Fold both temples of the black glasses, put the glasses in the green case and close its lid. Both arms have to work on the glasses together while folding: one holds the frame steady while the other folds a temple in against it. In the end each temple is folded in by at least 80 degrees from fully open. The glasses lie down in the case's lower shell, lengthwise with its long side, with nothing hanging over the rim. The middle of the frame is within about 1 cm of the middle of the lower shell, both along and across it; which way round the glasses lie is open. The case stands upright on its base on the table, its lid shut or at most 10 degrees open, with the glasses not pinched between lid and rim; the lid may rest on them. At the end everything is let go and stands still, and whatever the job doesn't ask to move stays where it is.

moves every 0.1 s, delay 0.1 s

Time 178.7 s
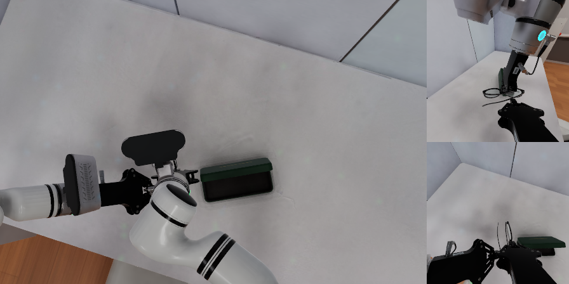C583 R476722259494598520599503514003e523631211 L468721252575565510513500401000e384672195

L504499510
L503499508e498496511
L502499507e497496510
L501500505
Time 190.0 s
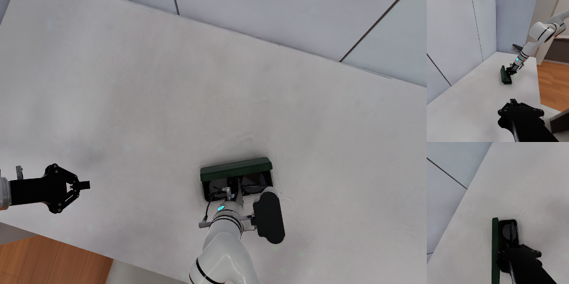C583 R509745252516592536515533407015e535663187 L436706253575565510514500401000e365659193

R500500500500500500495
R500500500500500500495
R500500500500500500495
R500500500500500500495
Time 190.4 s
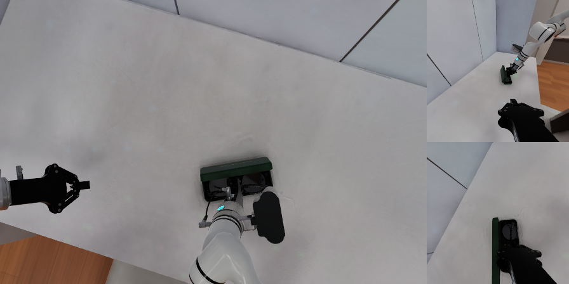C583 R509745252516592536515534407006e535663187 L436706253575565510514500401000e365659193

hold
hold
hold
R500500500500500500507
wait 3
R500499502502500501500
R500499504503499501500
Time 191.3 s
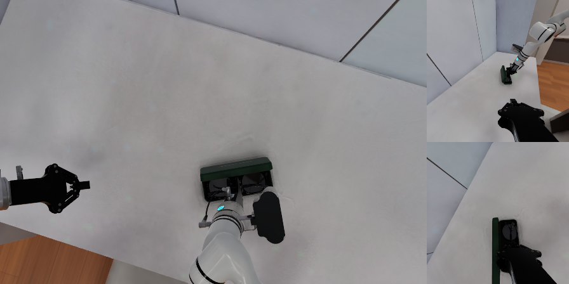C583 R509745252515592536515534407004e535663186 L436706253575565510514500401000e365659193

R502501502505499501500
R502502501507500501500e512500493
R502504500508500501500e512500492
R502503501508499501500
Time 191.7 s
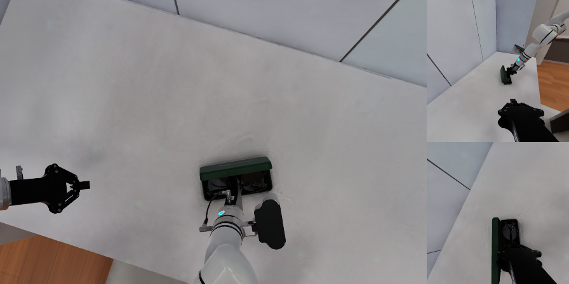C583 R509746253513589544515542411004e538664184 L436706253575565510514500401000e365659193

R502502500504500500500
R502501499
R502501499
R502501499
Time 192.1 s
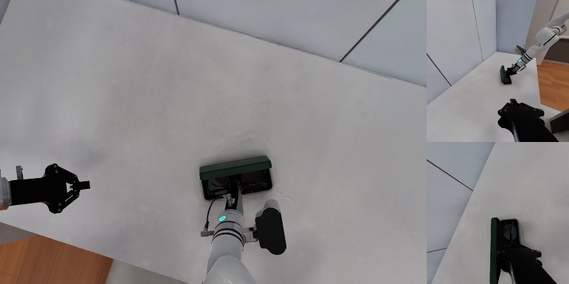C583 R509746253513586549516547413004e540665181 L436706253575565510513500401000e365659193

R502501499
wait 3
R501501499500501500514
R501500500500501500513
R500500500500500500508
R497499501
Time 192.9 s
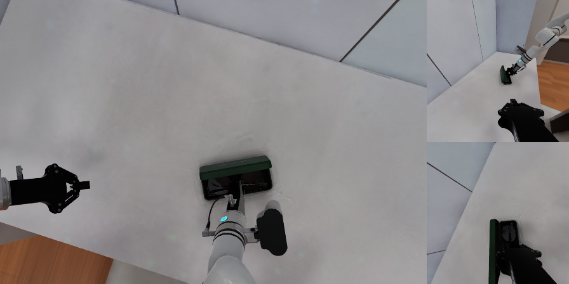C583 R510746253514586548515546413016e540665181 L436706253575565510513500401000e365659193

R498499501
hold
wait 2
R499495498
R498490495
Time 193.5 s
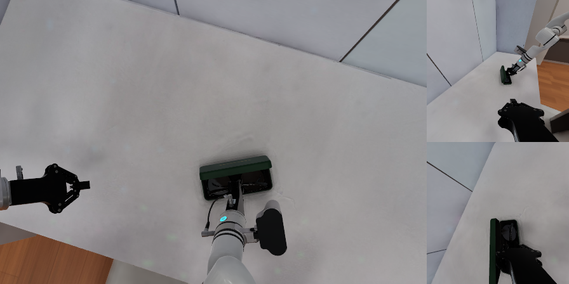C583 R509746253513586549515547413016e540665181 L436706253575565510514500401000e365659193

R492484493
R486480491
R480477492e494494512
R479476493e493493515
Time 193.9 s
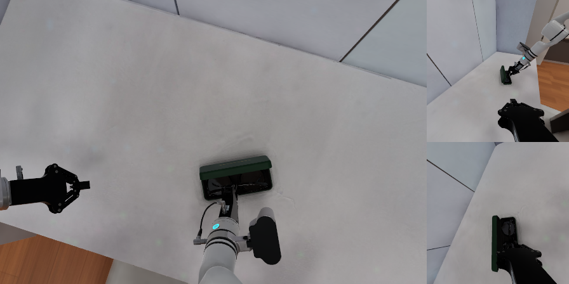C583 R505739249513586549515547413016e539665182 L436706253575565510514500401000e365659193

R488486497
R495496499
hold
hold
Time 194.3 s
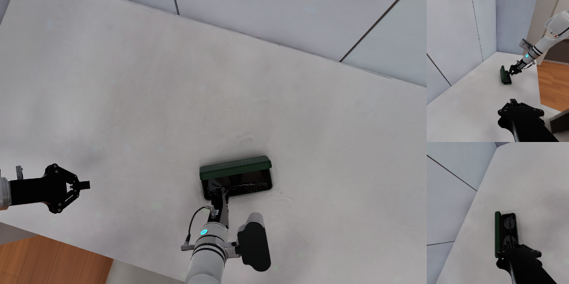C583 R501734248513586549515547413016e537663185 L436706253575565510513500401000e365659193

hold
hold
R506485510507499500484
R512470519514498500484
R515475528513499499494
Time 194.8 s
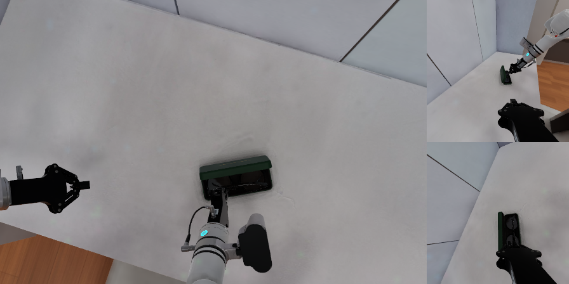C583 R501730251512583555516553417003e539663185 L436706253575565510514500401000e365659193

R512486532510499499500
R506492526507499499500
R505499527503500499500
R504505532
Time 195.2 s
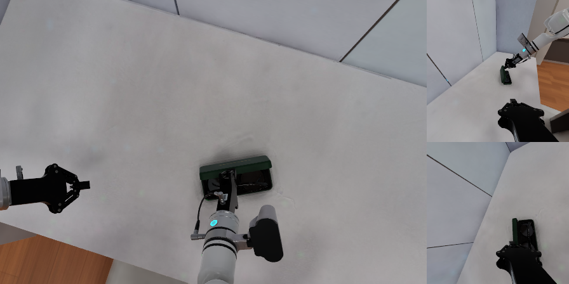C583 R505725262512575565518563424000e542661185 L436706253575565510514500401000e365659193

R502504523
R501511510
R502520504
R505517490
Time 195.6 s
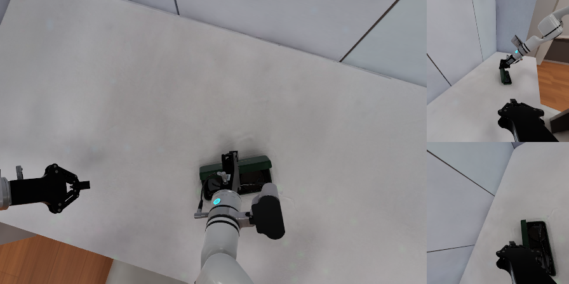C583 R506728270512575565518563424000e541660187 L436706253575565510513500401000e365659193

R504510479
R505508477e512503488
R508508478e512502488
R508511479
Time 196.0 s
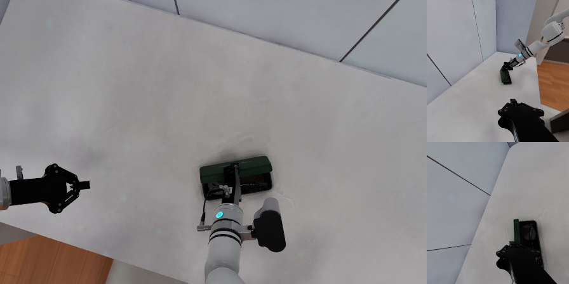C583 R507733263512575565518563425000e543662183 L436706253575565510513500401000e365659193

R507513480
R505515484
R504516488
R503513493
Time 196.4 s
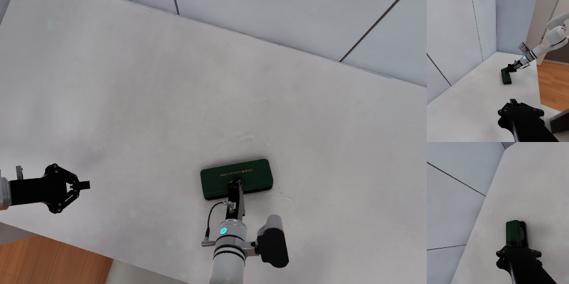C583 R509738256512575565518563425000e545664178 L436706253575565510513500401000e365659193

R501510497
R499504499
hold
R500488499
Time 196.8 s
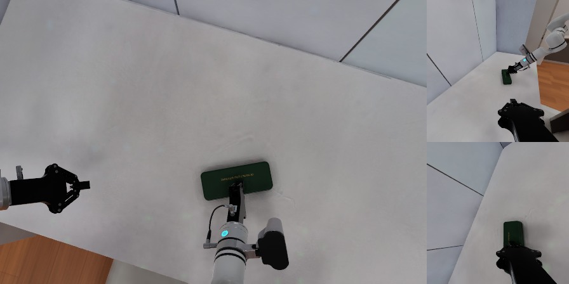C583 R510741254512575565518563424000e545665177 L436706253575565510513500401000e365659193

R501476499
R502483502
R503496501
hold
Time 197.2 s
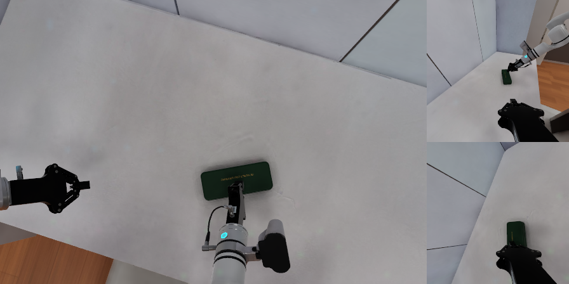C583 R509735254512575565518563424000e547664177 L436706253575565510513500401000e365659193

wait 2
R500487494501500500540 L500500500499500500540
R498473487501500500540 L500500500499500500540
R499480491500500500540 L500500500500500500540
R501483492500500500536 L500500500500500500536
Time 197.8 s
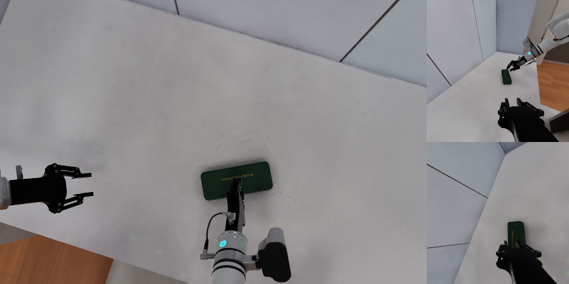C583 R508729251512574566518564425036e548663177 L436706253575565510514500401036e365659194

R500479490500500500523 L500500500500500500523
R499479491500500500510 L500500500500500500511
R500489496
R500491497
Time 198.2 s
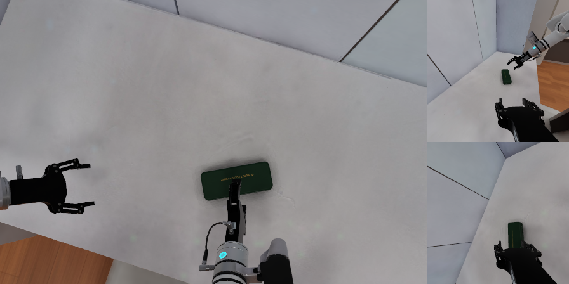C583 R508721248512575566518563425065e549662177 L436706253575565510514500401065e365659194

R500489495
R499489496
R499492497
R499493498
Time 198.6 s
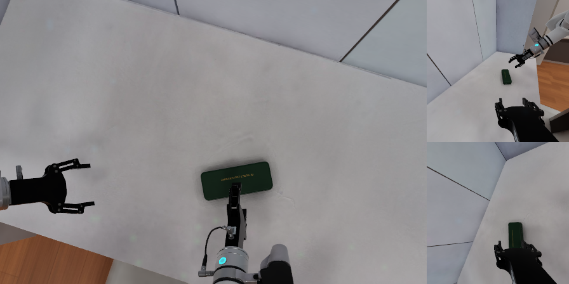C583 R508718246512575566518563425065e549662178 L436706253575565510514500401065e365659194

R499494498
R499494498
R499494498
R499494498
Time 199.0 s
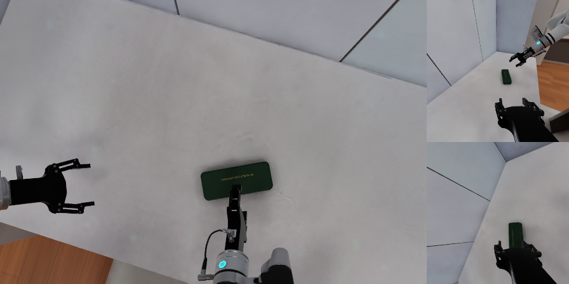C583 R508715245512575566518563425065e549662179 L436706253575565510514500401065e365659194

R498496498
R498498499
hold
hold
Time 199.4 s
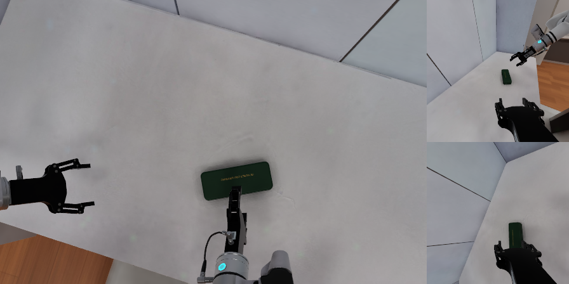C583 R508714244512575566518563425065e548662179 L436706253575565510514500401065e365659194

hold
hold
hold
hold
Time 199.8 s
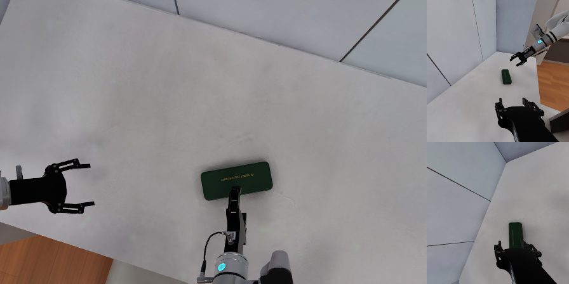C583 R508714244512575566518563425065e548662179 L436706253575565510514500401065e365659194

hold
hold
hold
hold
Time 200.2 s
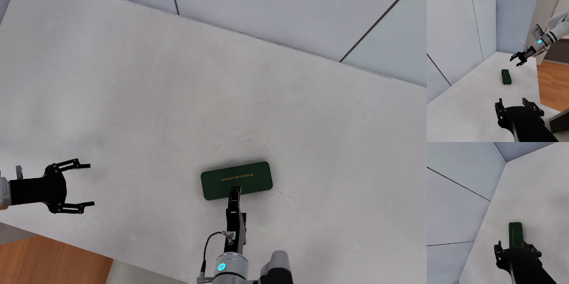C583 R508714244512575566518563425065e548662179 L436706253575565510514500401065e365659194

hold
hold
hold
hold
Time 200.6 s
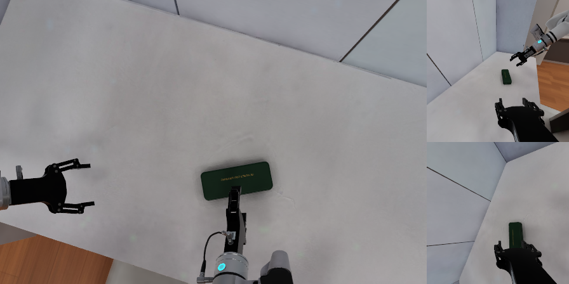C583 R508714244512575566518563425065e548662179 L436706253575565510514500401065e365659194

done
